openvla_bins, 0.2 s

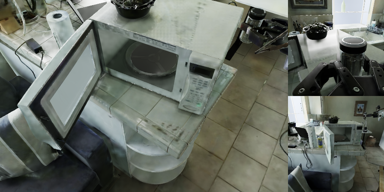R 313 -213 610, -57 -55 61, 82 -45 35, 43. Camera 1073, 0 -62 -79

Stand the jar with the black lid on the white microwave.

95 117 147 127 123 121 11
